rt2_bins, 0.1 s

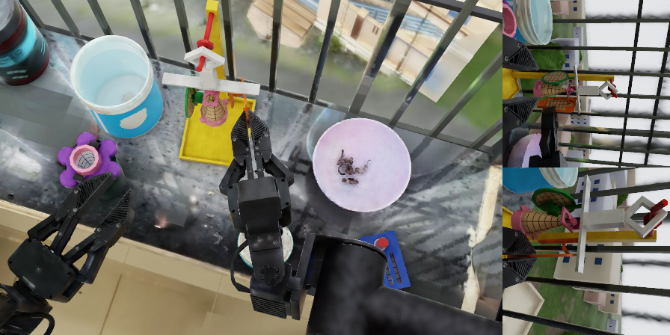R 462 -25 137, 96 -10 -27, -9 -100 4, 3. L 395 167 167, 65 -76 0, -76 -65 3, 33. Camera 174 34 891, 28 -6 -96, -21 -98 0

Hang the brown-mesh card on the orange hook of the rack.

0 128 129 128 128 128 128 255 128 128 128 128 128 128 172
